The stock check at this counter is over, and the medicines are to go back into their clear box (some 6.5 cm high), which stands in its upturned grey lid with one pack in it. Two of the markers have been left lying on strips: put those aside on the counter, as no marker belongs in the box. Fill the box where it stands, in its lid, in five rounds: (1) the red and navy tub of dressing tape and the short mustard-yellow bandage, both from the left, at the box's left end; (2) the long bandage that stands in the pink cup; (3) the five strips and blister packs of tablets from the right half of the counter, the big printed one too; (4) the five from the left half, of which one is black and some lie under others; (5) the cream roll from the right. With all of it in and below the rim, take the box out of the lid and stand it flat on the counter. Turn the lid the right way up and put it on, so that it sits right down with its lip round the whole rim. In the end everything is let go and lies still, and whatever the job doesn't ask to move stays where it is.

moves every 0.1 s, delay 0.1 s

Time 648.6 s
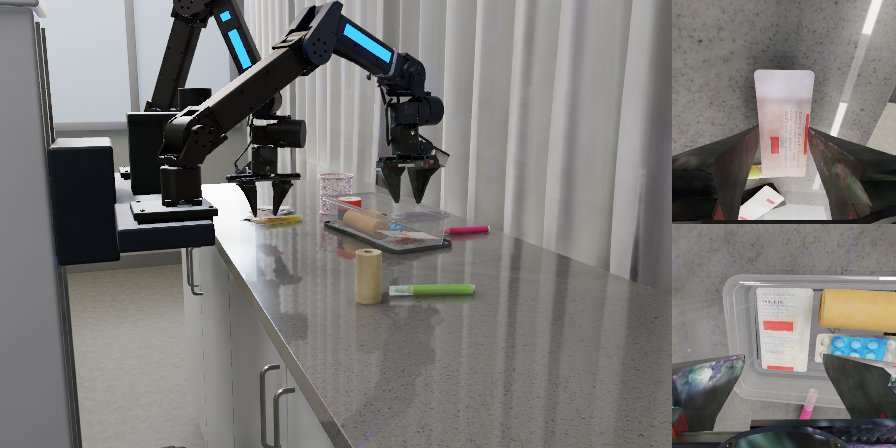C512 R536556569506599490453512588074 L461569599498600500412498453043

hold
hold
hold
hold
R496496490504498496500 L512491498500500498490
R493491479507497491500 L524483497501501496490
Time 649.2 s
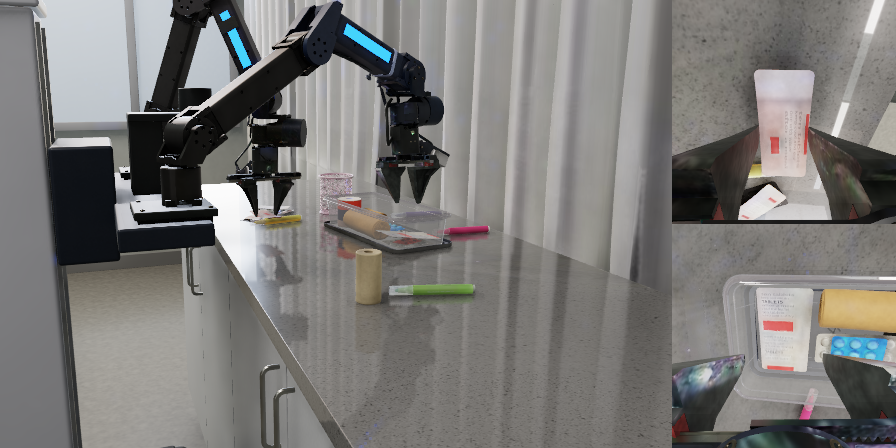C512 R535557568506599490453512588074 L462568599498600500412499453043

R500488483509497489500 L525483497501501496490
R503491485510496489500 L525486498
R498496480510496490500 L528488498501500499490
R497496476510496490500 L533489497
R502495487508496492500 L521493499502500500490
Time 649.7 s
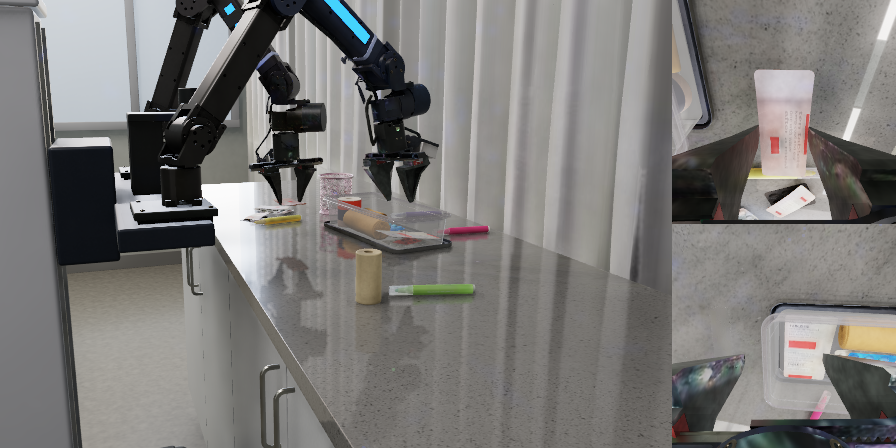C512 R530553553520598502452508587074 L478560597505600501412505453043

R501496487508496492500 L522494499502501500490
R496497481509496491500 L527493499502501500490
R495496475509496490500 L535492497501501498490
R501495486507496491500 L523495499
R500496486508496491500 L522496499501500500490
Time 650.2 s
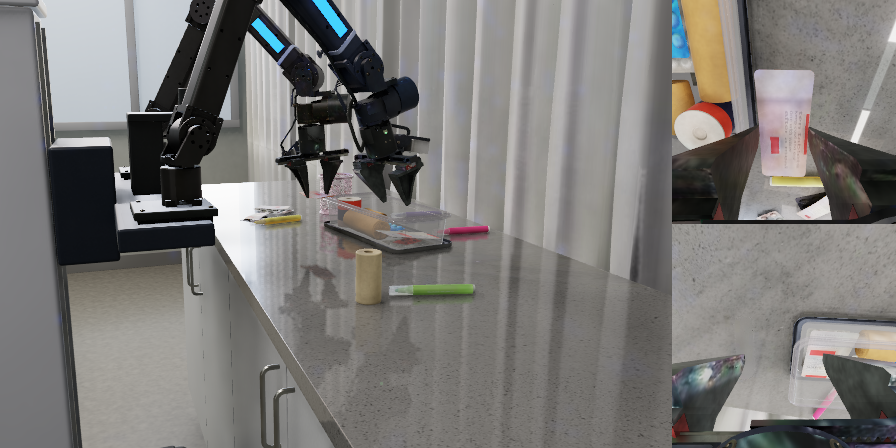C512 R527552542530594513450505586074 L492556596508600503412509453043

R497497480509495490500 L528495499501500500490
R496496475509495489500 L536494498501500498490
R500495486507496491500 L523497499
R500494486507496491500 L522498499502501500490
R497495480509495490500 L529498498502501500490
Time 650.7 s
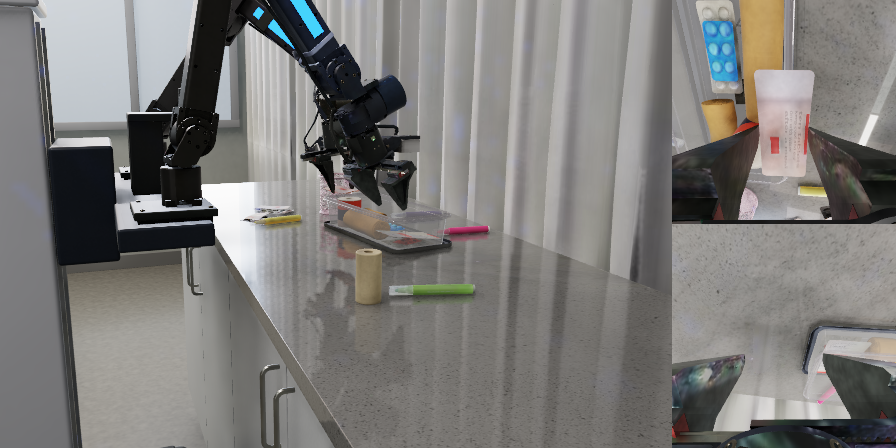C512 R524552531540588523447502585074 L506553594510599505412511453043

R496496474509495489500 L536497498502501498490
R500495486507495490500 L523499499
R500494486507495490500 L523501499
R497494480508495489500 L530502499501500500490
R495495473508495488500 L535503498501500499490
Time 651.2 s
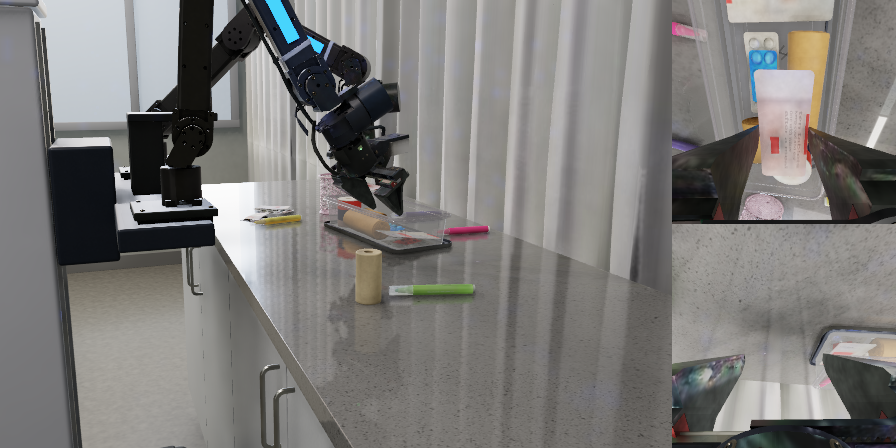C512 R521552519549581533446499584074 L520551593514599506413515454043

R498494485506494490500 L521504500
R498494484506494489500 L509512502
R495495476508494487500 L505518503
R493496472508495487500 L507520503
R494495474508494486500 L506522502
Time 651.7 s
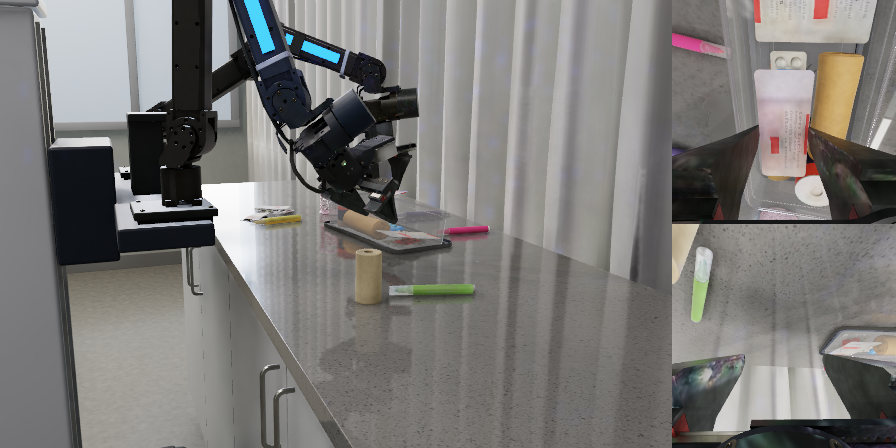C512 R517552504559569543444497583074 L528556593513599507413515453043

R493495472508493485500 L506523502
R492496473507493485500 L505523503
R491497473507493485500 L504524504
R492497474507494485500 L504523503
R492497479506494487500 L504521503
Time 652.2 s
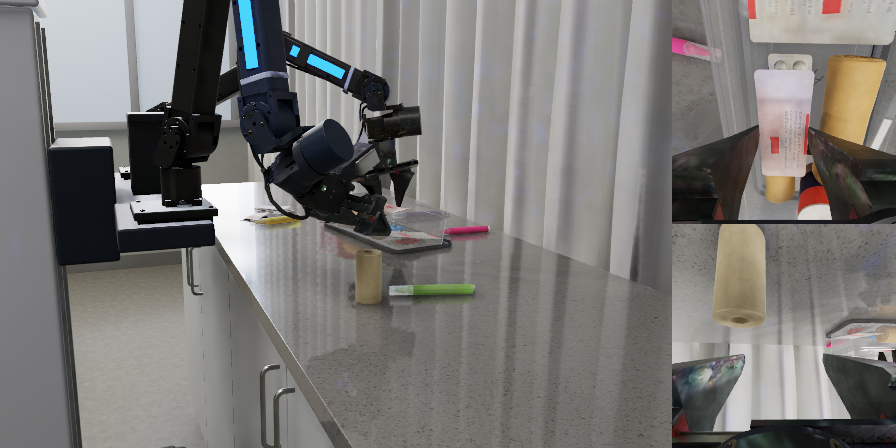C512 R514553488568551552440497580074 L530565593513599507413515453043

R494497488505495490500 L503516502
R495498491505495491500 L502509502501501499514
R495500492505496492500 L502506502501501499508
R495500493504497492500 L502503501
R496499496504497493500 L503502500
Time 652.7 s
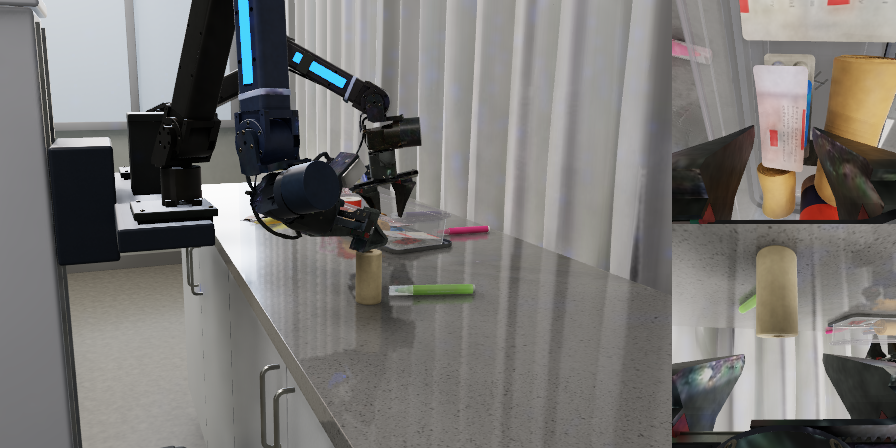C512 R512554480571541558437499578074 L530569594514599507413515454051

R497498497504498493500 L502502500
R497498497504498494500 L501502500
R498498497504498495500 L501503501
R498497497504498495500 L500502501
R497497499504499495500
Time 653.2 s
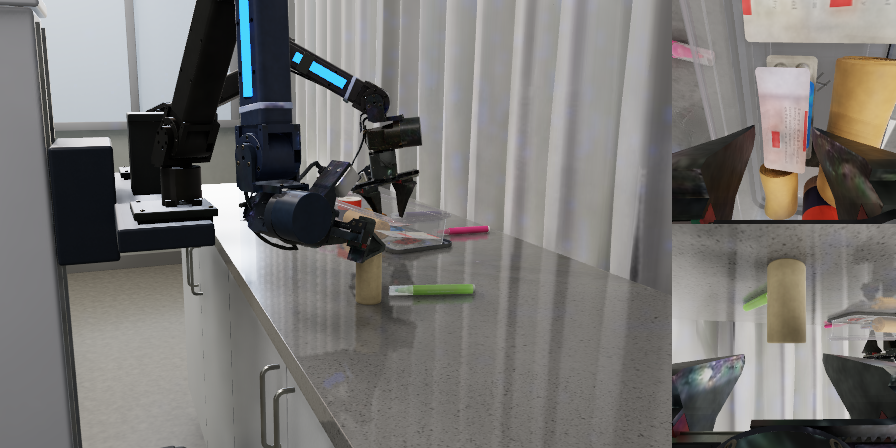C512 R511556477572535560436500576074 L530569594514599507412516454051

R498497501503499496500
R499496502502499497500
R500495503502500497500
R500496503502500498500
R501496502502500498500
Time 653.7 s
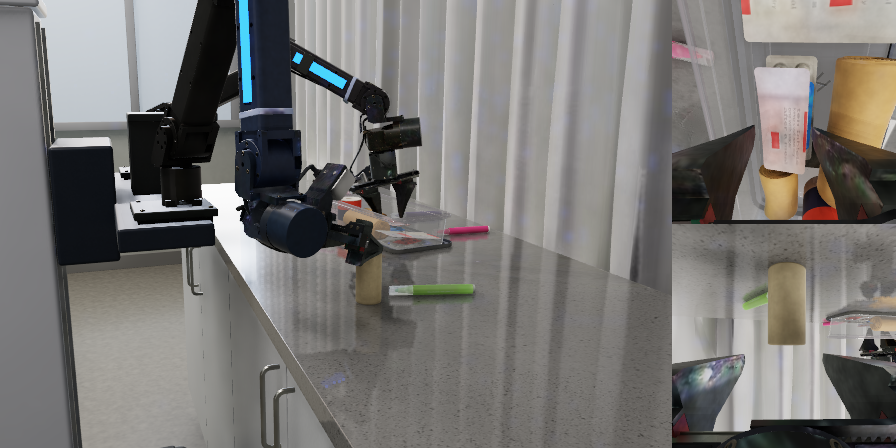C512 R510556477572534561435501576074 L530569594514599507412516455051

R501495501502500498500
R500496502
R500498502
hold
hold
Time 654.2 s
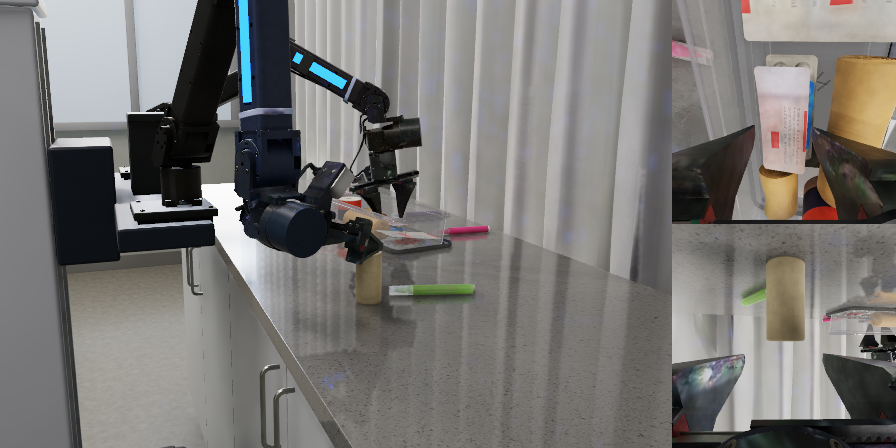C512 R510555477572532561435500576074 L530569594514599507412516454051

hold
L497482498
L494464497
L491456499499498500500
L489460502498497501500
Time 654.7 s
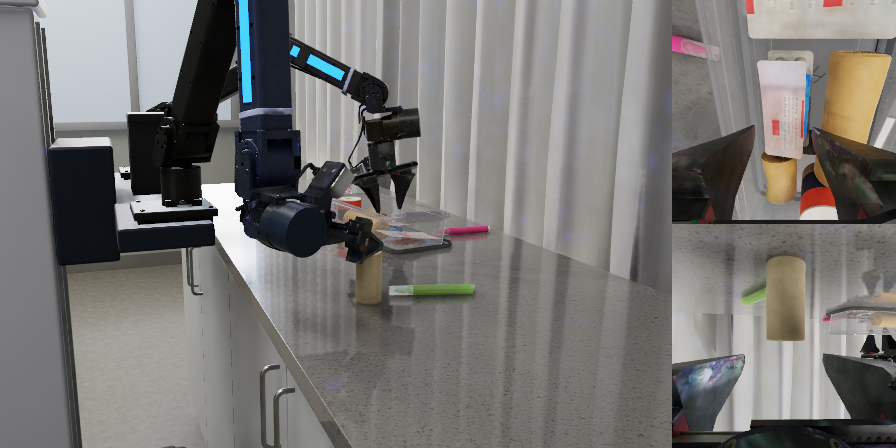C512 R510555477572531562435501576074 L529559594515599507413517455051

L480479513498495502500
L473491521498494503500
L476495524497493501500
L479496524497493500505
L478497523497494499505
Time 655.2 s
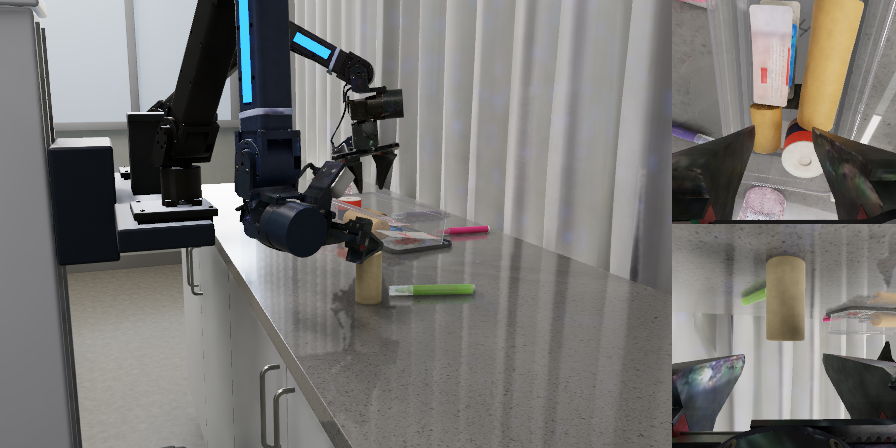C512 R510555477572531562435501576074 L518554603510599508416513448051

L477499523497494500500
L488498513497496499500
L487499514497496499500
L481500517497496499500
L476500525497495500500
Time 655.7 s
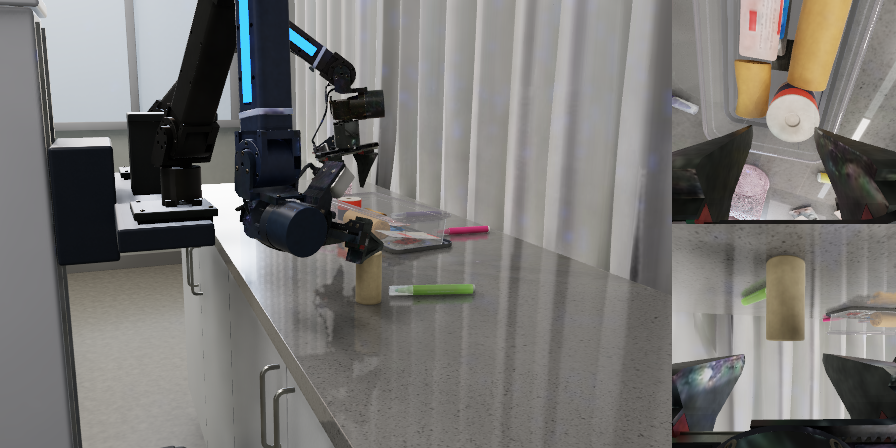C512 R510555477572531562435501576074 L508555612509599506420511441055

L487498515498497499500
L487499514498497499506
L482501517497496500506
L476502525497495501500
L487500515498497500500
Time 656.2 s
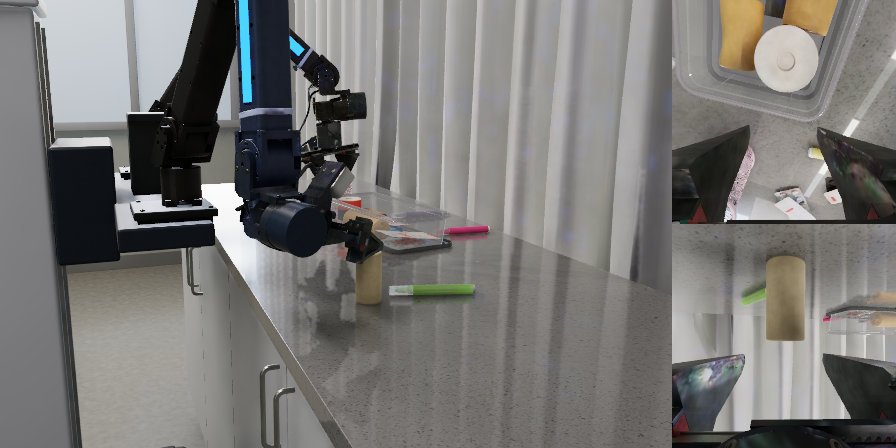C512 R510555477572531562435501576074 L496557625506600505426507433060

L487500513498497499500
L482502517498496499500
L476503525498495500500
L487501515498497499500
L487501514498498499505
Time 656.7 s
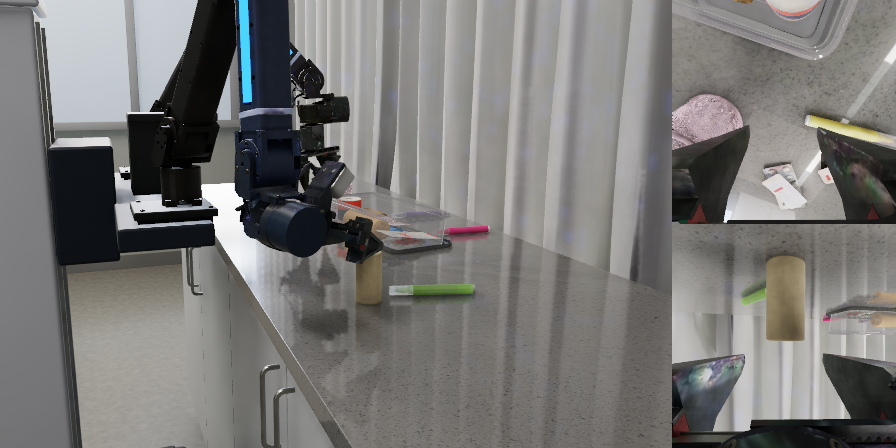C512 R510555477572531562435501576074 L486558634504600504430506428060

L482503518498497500505
L476504526498495501500
L487501515499497500500
L488502514499497499500
L482504518498496499500
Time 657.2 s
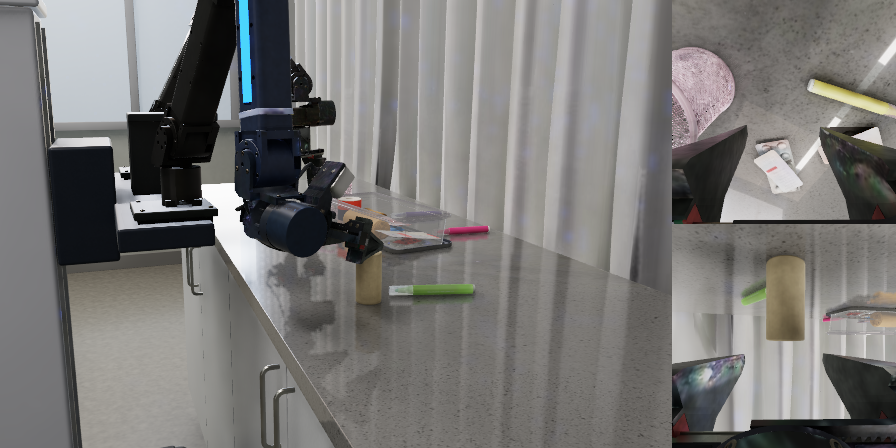C512 R510555477572531562435501576074 L478561642502600502434503425064

L476506526498495500500
L487503515499497499500
L488504514499498499505
L485506517499497499505
L481507521499495500500
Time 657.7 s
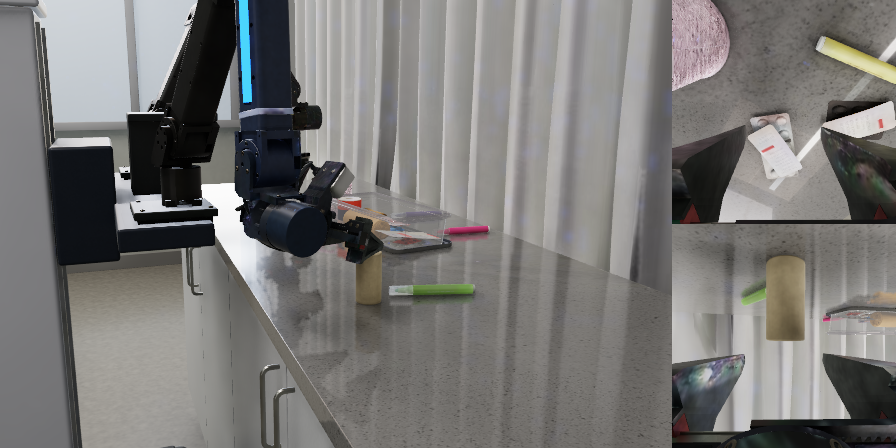C512 R510555477572531562435501576074 L468564652501600501441502420069

L486506515499497500500
L490508511499498500500
L492509508499498500500
L494508506499498500500
L496506505499498500500
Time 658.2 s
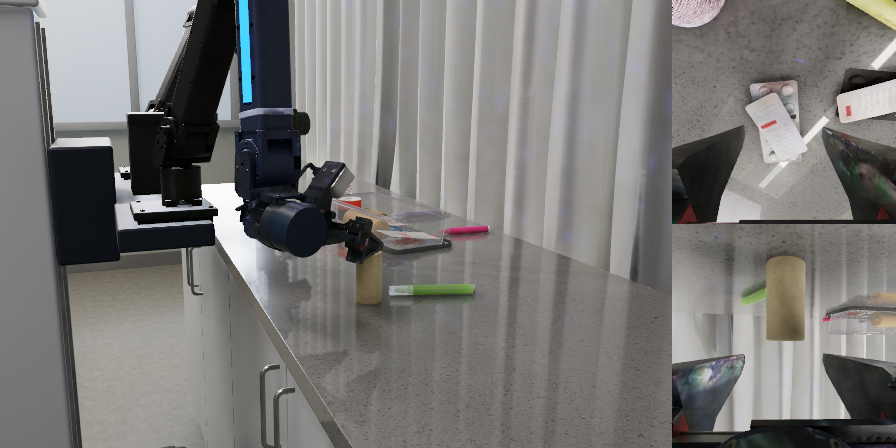C512 R510555477572531562435501576074 L462568658500600500445500417069

L497505504
L497505504499498499500
L497505503
L498504503499498500500
L498504502
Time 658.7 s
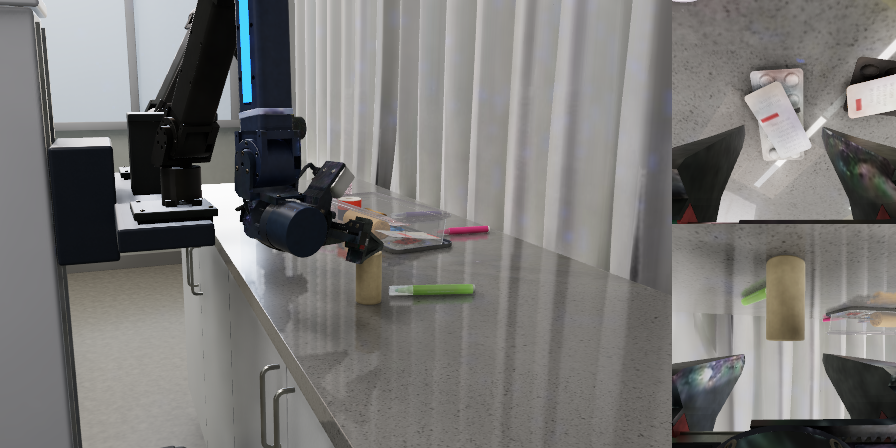C512 R510555477572531562435501576074 L459571660499600500447500415069

L499502501
hold
hold
hold
hold
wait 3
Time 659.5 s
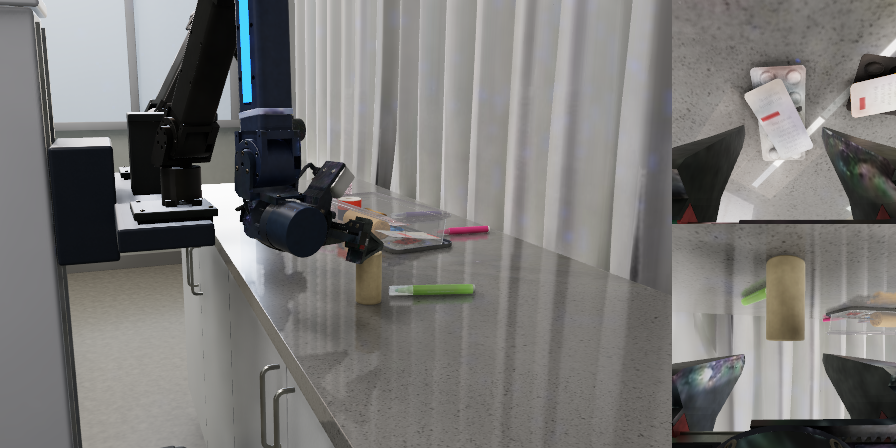C512 R510555477572531562435501576074 L459572660499600499448499415069

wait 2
L500502500
L500506499
L501507499
L500508500
L501507500
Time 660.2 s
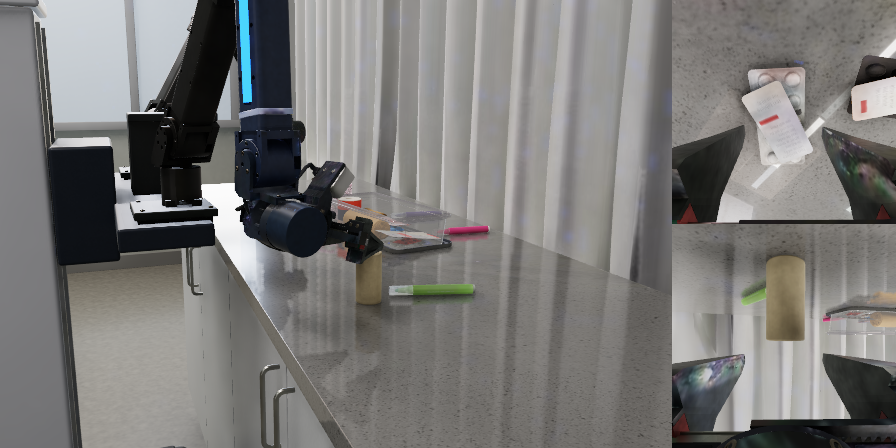C512 R510555477572531562435501576074 L459574660499600499448499415069

L501507500
L500507500
L500508500
L500508500
L500508500
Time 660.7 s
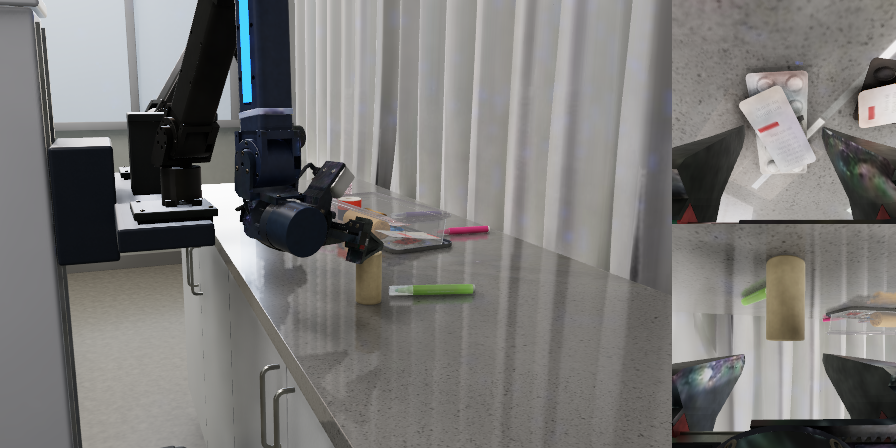C512 R510555477572531562435501576074 L459577660500600499448499415069

L500508500
L500500500
L500500500
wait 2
L500502500
L500503500
L501503500500500500462
L500502500500500500462
L497502497499500501476
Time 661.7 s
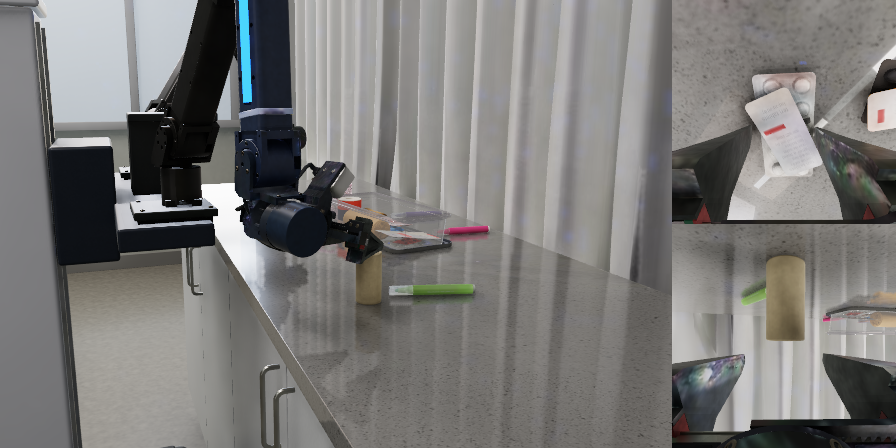C512 R510555477572531562435501576074 L460577662501600501448501415052

L496502495498500501485
L496502495498500501485
L497502496498500501485
L497483496
L496465496
L498470499
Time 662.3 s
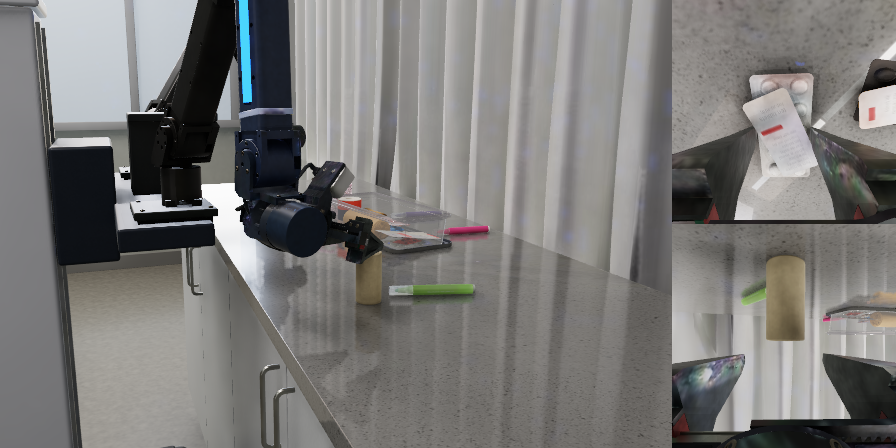C512 R510555477572531562435501576074 L459572660500600498448499415047

L501487502
L499498500
L500498501
L501498502
L501498502
L501498502
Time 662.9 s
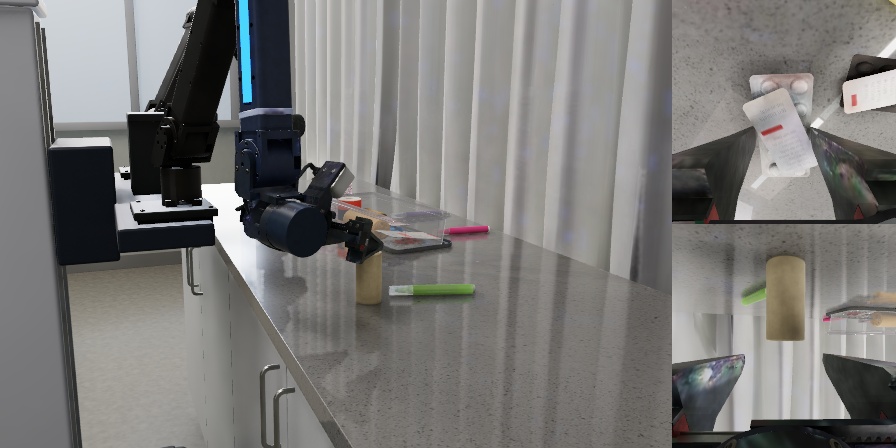C512 R510555477572531562435501576074 L459569660500600498448499415047

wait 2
L511490491501503499490
L521482480502507499490
L526481473502508498490
L524486473501506499490
L523489475501504500490
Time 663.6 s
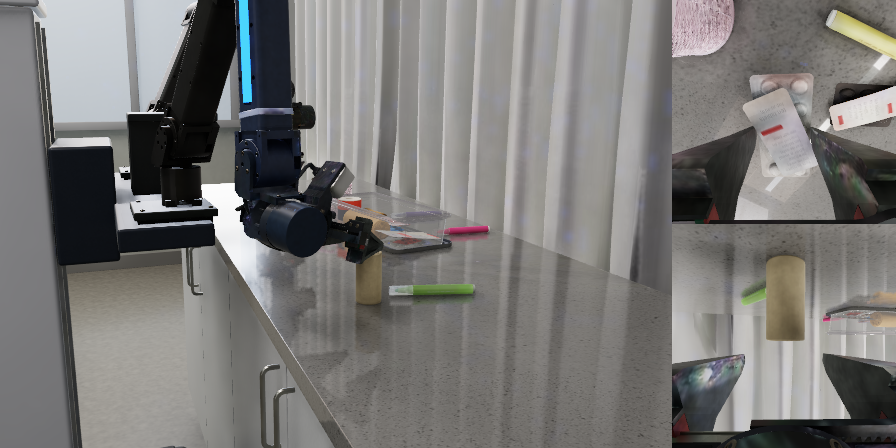C512 R510555477572531562435501576074 L467563653502600500440502420047

L524490475501505499490
L524491475502505499490
L524492475501505499490
L524492474501504499490
L523493474501504500490
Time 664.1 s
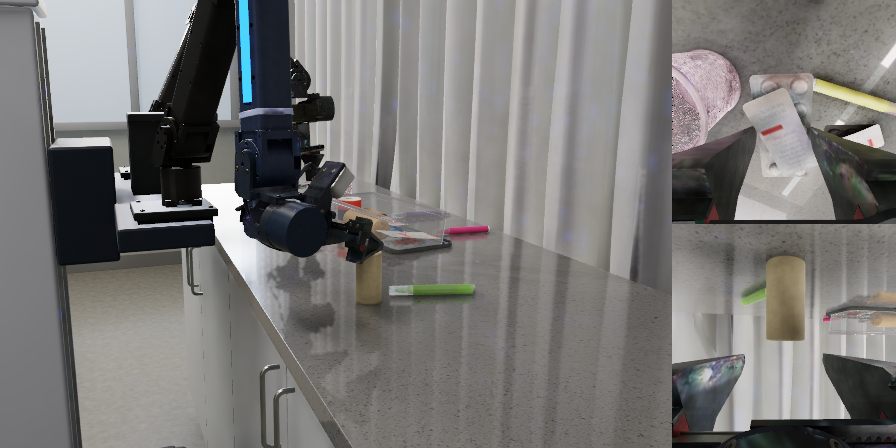C512 R510555477572531562435501576074 L480558641505600502433505426047

L523494474501505500490
L524495474502505500490
L524495474502505500490
L524495474502505500490
L523496475502505500490
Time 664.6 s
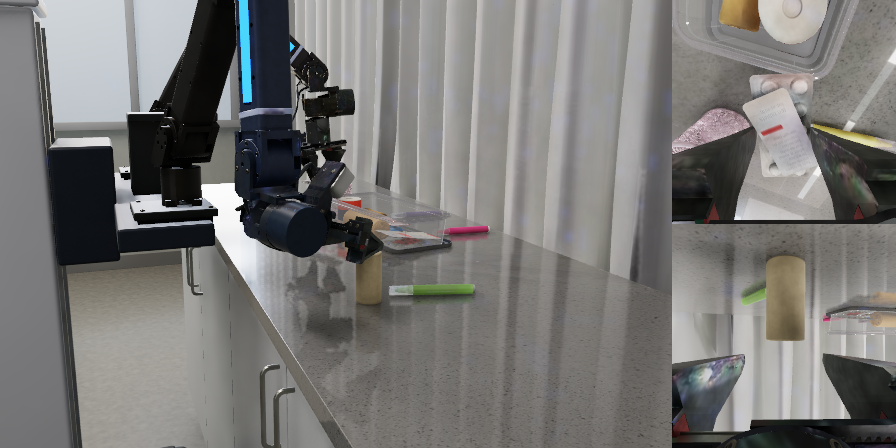C512 R510555477572531562435501576074 L493554628507600503426508433047

L523497475502505499490
L523497474501505499490
L524497474501505500490
L524497474502505500490
L523498474502505500490
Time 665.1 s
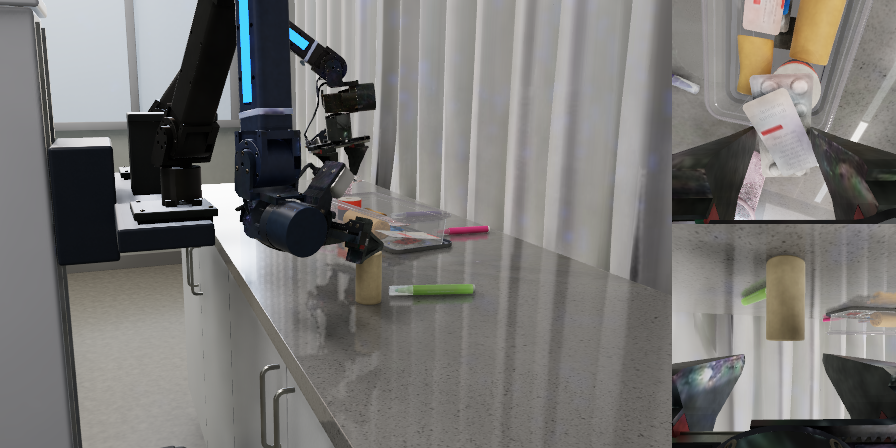C512 R510555477572531562435501576074 L508551614511599504420511441047

L524499474502505500490
L524501474502505500490
L523502475502505500490
L523504475503506500490
L523506475503506500490
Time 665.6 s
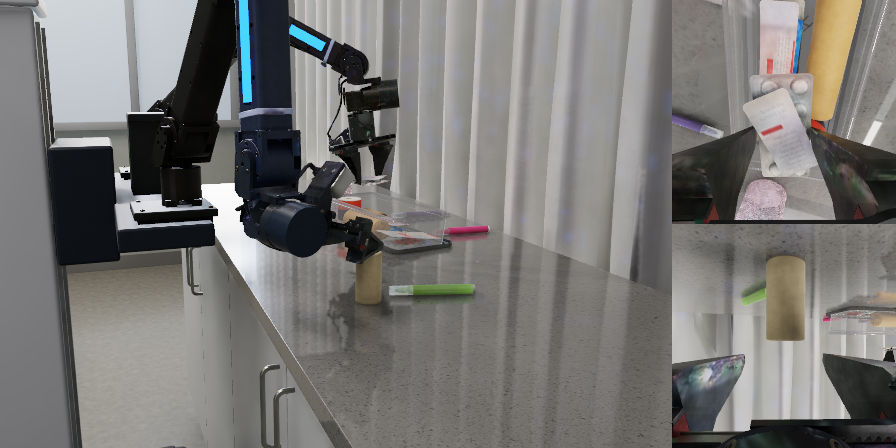C512 R510555477572531562435501576074 L521550601514599506415515449047

L522507475503505501490
L517515481502503501490
L511523488
L505519496
L502518501
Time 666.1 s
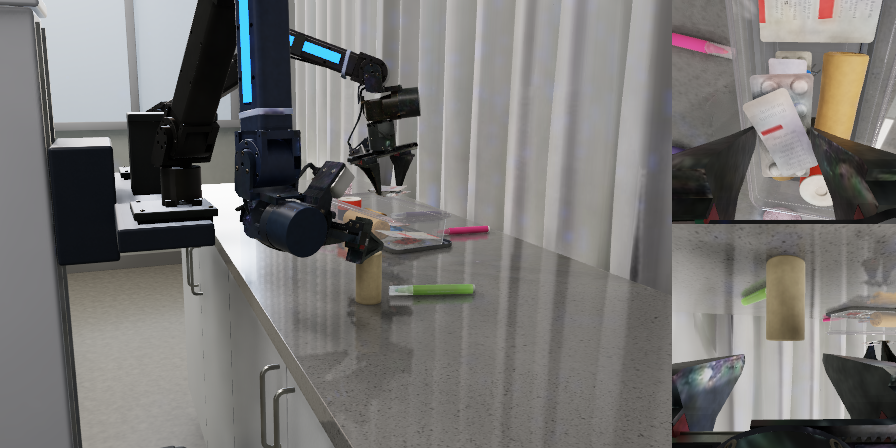C512 R510555477572531562435501576074 L529556593514599507413515454047

L502518502
L503521502
L502516502
L502512503
L503512503
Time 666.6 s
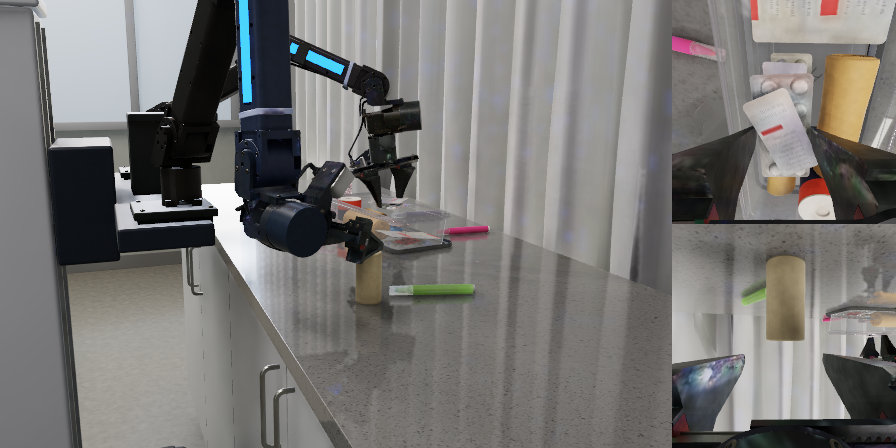C512 R510555477572531562435501576074 L529561593513599507413515454047

L503513503
L502513503
L502512502
L502512502
L501512502
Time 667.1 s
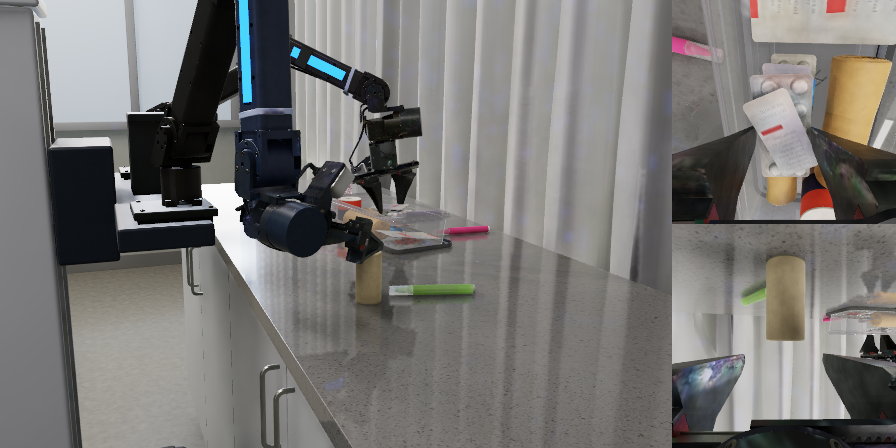C512 R510555477572531562435501576074 L530564593514599507413515453047

L501509502501501500514
L501506502501501500508
L501505502
L501505502
L501505502
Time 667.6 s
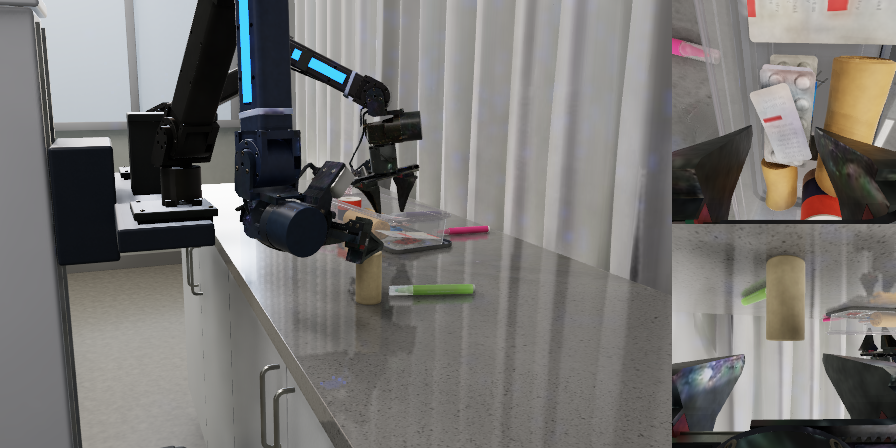C512 R510555477572531562435501576074 L530566594514599507413516454055

L500505502
L500503502
hold
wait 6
L497482498
L494464496
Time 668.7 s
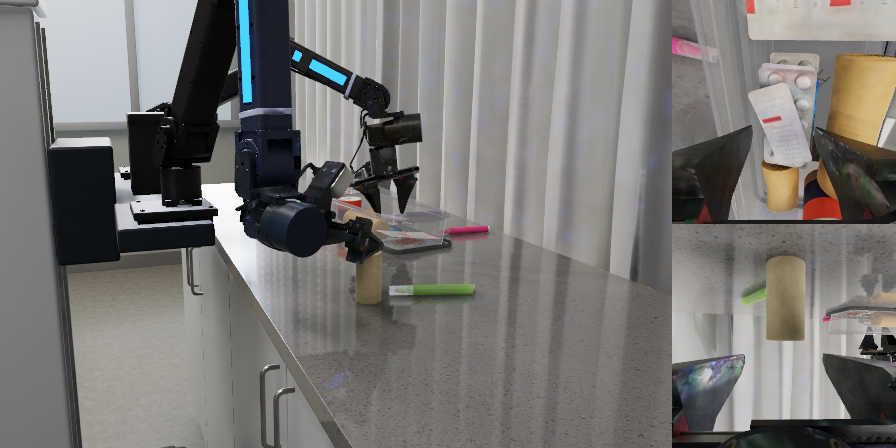C512 R510555477572531562435501576074 L530567594513599508412515454055

L487460501500505501500
L481467505500510502500
L472485513500514503500
L467494516500515503500
L470496517500514502500
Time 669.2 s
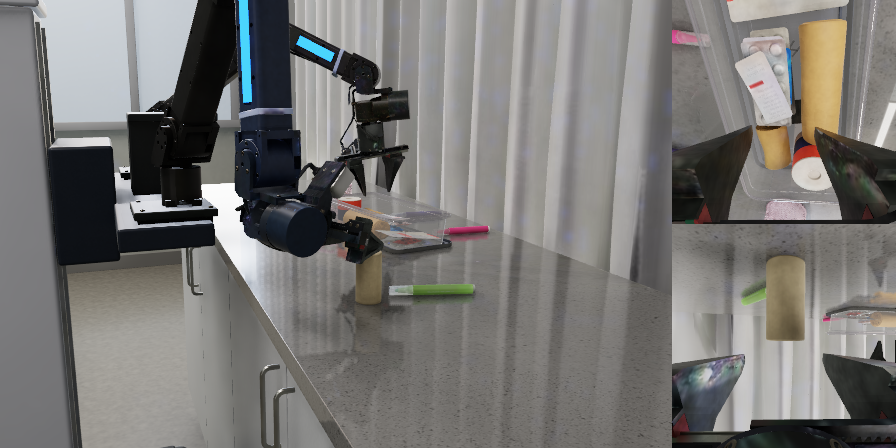C512 R510555477572531562435501576074 L519555598510599507406512468055

L473497516500514501506
L472498515499515501506
L471499516499515501500
L471499516499515500500
L471500515499515500500
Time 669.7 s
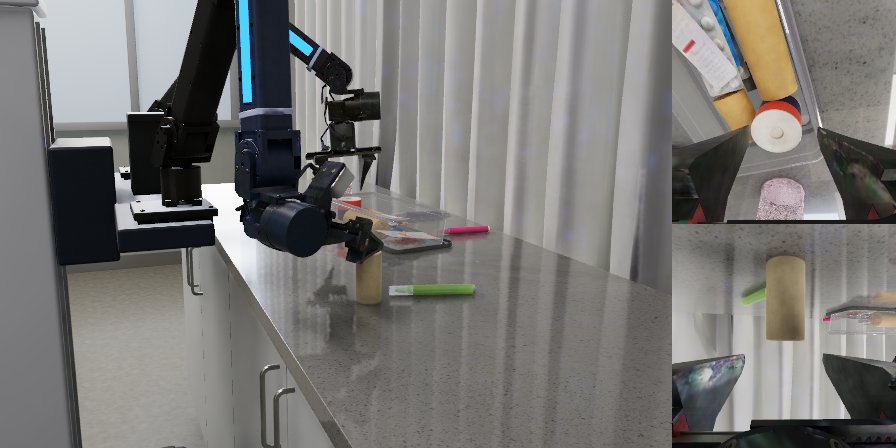C512 R510555477572531562435501576074 L504556607507600506401508487060

L472500515499515500500
L472501516499515500505
L472502516499515500505
L472503516499514501500
L472503516499515500500
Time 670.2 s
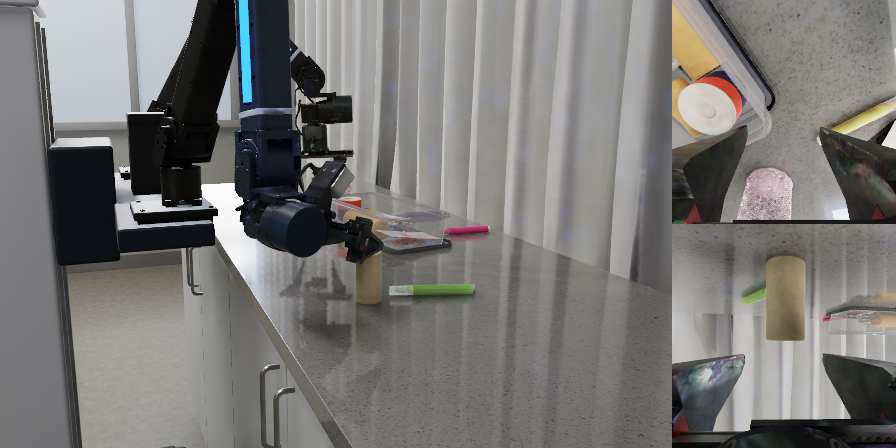C512 R510555477572531562435501576074 L488558615505600505400504509065

L472503516499515500500
L473504516499515500500
L473505516499515500505
L472506516498515500505
L473506516498515500500
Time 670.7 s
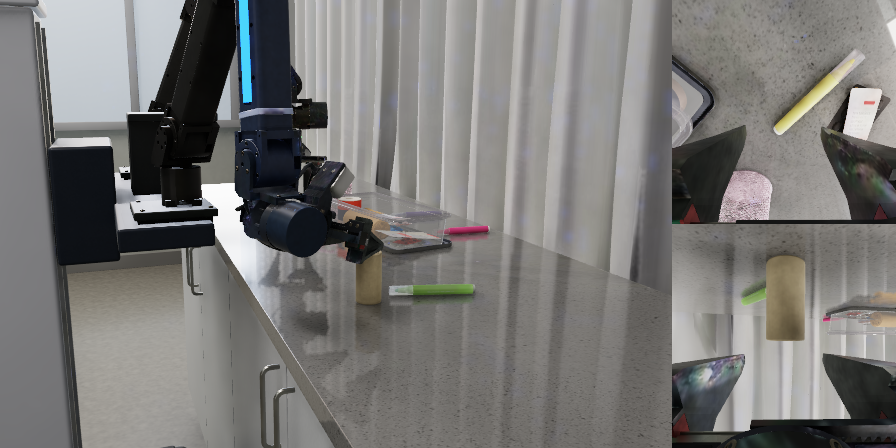C512 R510555477572531562435501576074 L470562625501600503405500532069

L473507515499515500500
L476508514499515499500
L480508513499513499500
L486505510499510498500
L491506507499509498505
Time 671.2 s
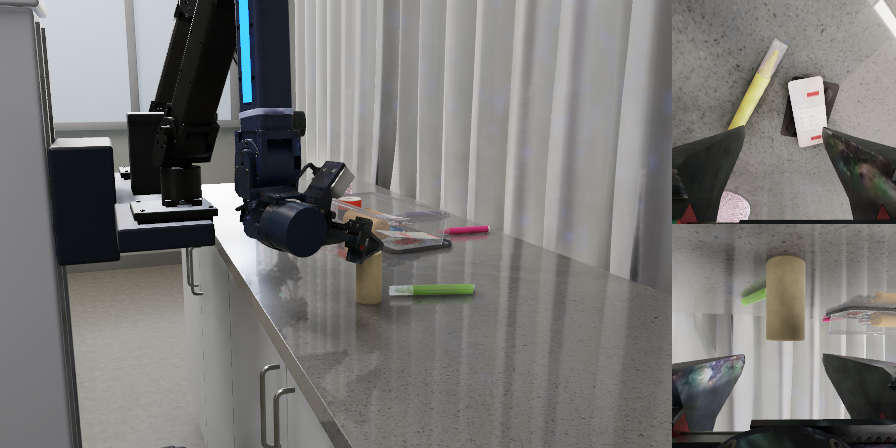C512 R510555477572531562435501576074 L458566631498600501413498548069

L494507505499509498505
L496507503498508498500
L497506502498506498500
L499505501499505498500
L499504501499504499500
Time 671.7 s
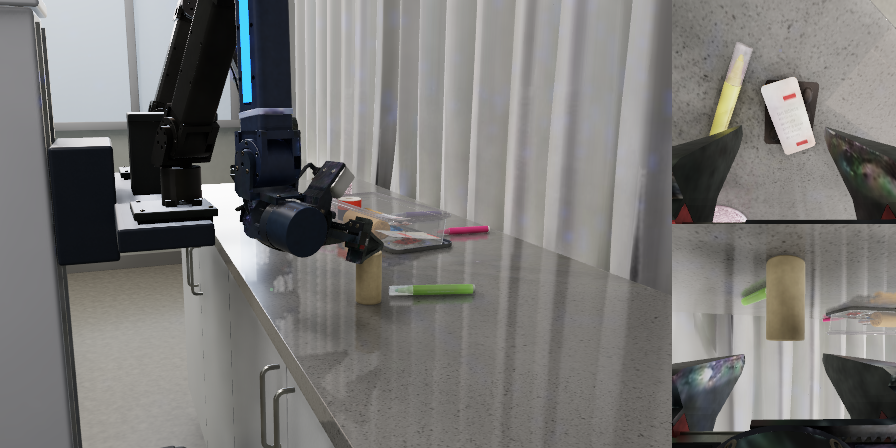C512 R510555477572531562435501576074 L453570634498600500419498558073

L499504501499504499500
L498504502499504499500
L498503501499503498500
hold
L503499499
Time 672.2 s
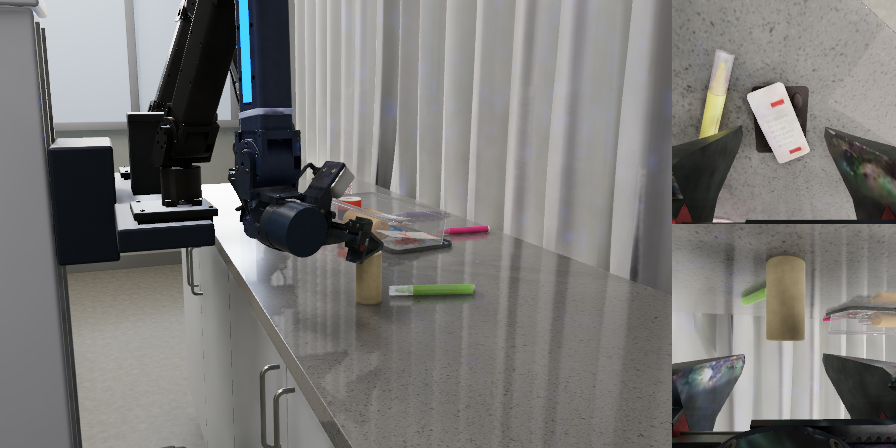C512 R510555477572531562435501576074 L451572635497600500422498562073

L504498499
L504498499
L503499499
L503499498
L502499499
L502499499
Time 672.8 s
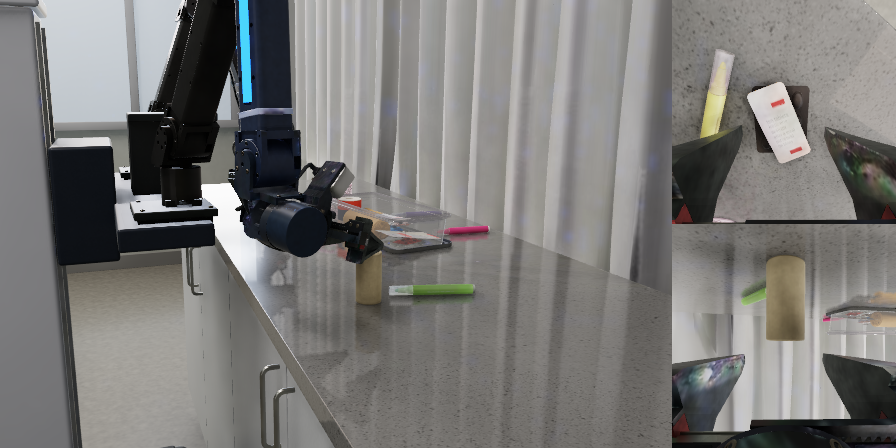C512 R510555477572531562435501576074 L451572635498600499422499563073

hold
hold
hold
L500503500
L500506500
L500506500
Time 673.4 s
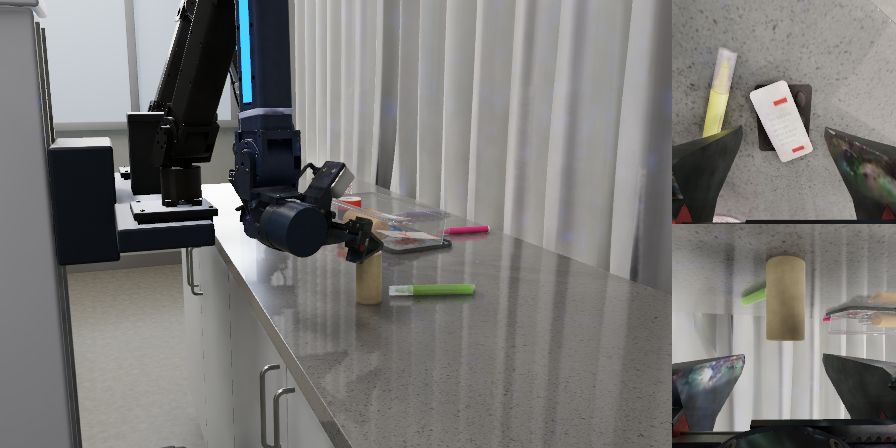C512 R510555477572531562435501576074 L452572634500600499422500563073

L500507499
L500508500
L499508500
L500507500
L500508500
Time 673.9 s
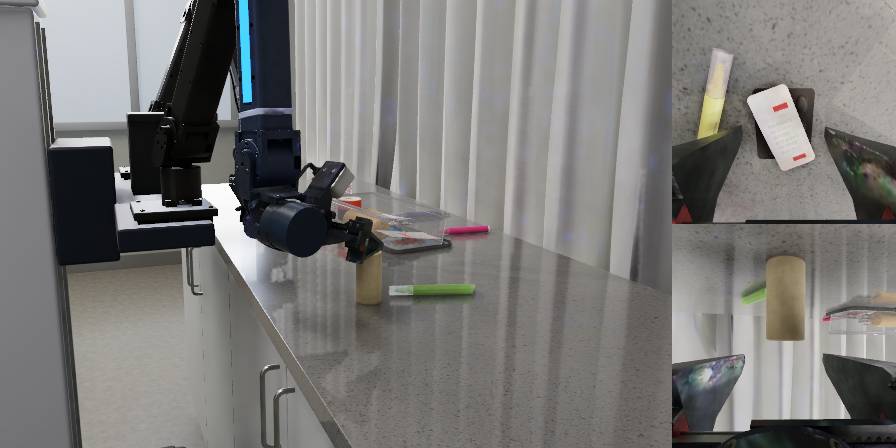C512 R510555477572531562435501576074 L452576634500600499422500563073

L499508500
L499508500
L500508500
L500500500
L500500500
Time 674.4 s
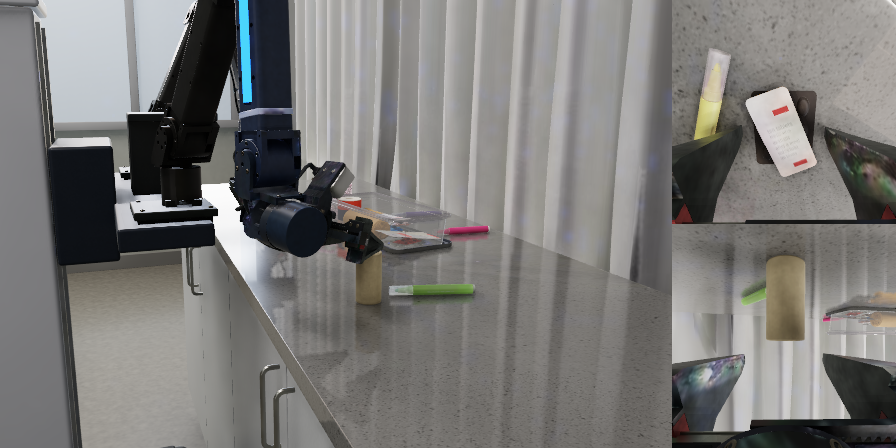C512 R510555477572531562435501576074 L452577634500600499422501563073

L499501499
L499501500
L499502500
L499502499
L499502500499500501463
L499502500499500501463
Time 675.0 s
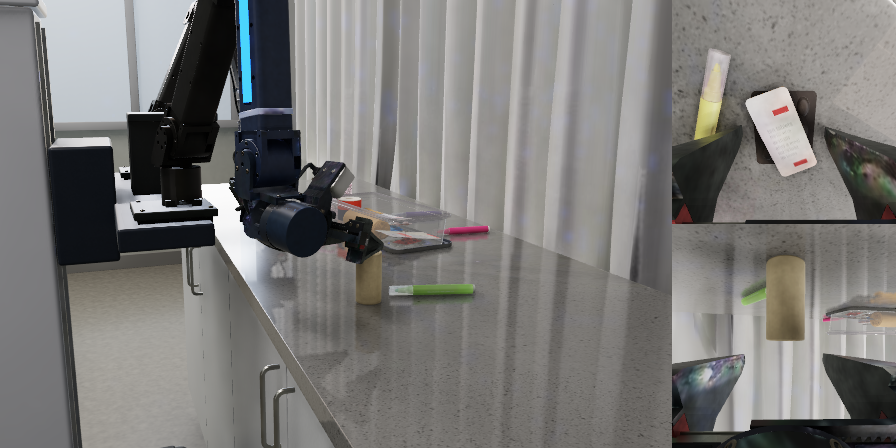C512 R510555477572531562435501576074 L452577634500600498422501563067

L497502501501500502476
L495502501501500502485
L495502502501500502485
L497501502501500501485
L497483502
L497464502
